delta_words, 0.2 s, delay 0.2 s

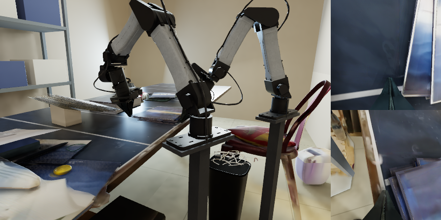R 66 216 772, -57 70 -43, -76 -25 60, 0. L -150 216 861, 23 96 15, 89 -14 -43, 0. Camera 230, 0 23 97, 100 0 0

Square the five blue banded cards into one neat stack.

R left 8 away 1 cw 1 tipright 1 L right 9 up 1 near 7 cw 1 tipright 4
